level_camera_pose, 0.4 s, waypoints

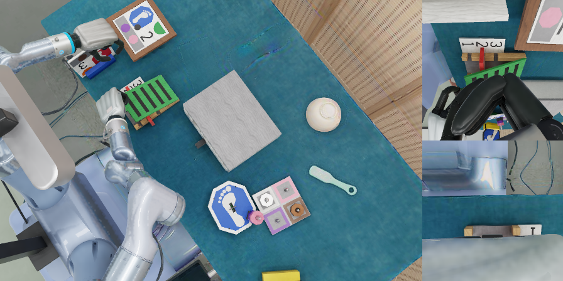R -284 1119 277, -11 99 -7, -58 -1 82, 23, tips -21 91 116, -41 109 144, -39 76 93, -50 75 74, -64 75 60. L -295 1058 438, 29 89 -36, 80 -2 61, 21, tips 10 95 118, 34 111 147, 30 71 85, 43 79 70, 57 75 56. Camera 1217, 0 99 17, 100 0 0
R429780319489599493442499582023t500500500i500500500m500500500r500500500l500500500 L426764360529589464580498561021t500500500i500500500m500500500r500500500l500500500

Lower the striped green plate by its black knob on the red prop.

R430780319489599493442500582046t498497506i499509503 L426765360529589465579498561028i500499500
